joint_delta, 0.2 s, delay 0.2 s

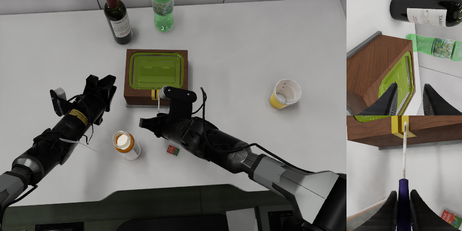R joints 52 105 -66 -6 27 66, 283 33 116, 37 38 -85, -7 -90 -43, 12. L joints -18 89 -34 19 -26 -108, 376 153 154, 79 -41 -46, 46 -12 88, 25. Camera 97 7 862, 26 -1 -97, -4 -100 0

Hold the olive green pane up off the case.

R501507486508496490488 L494532491530447440499
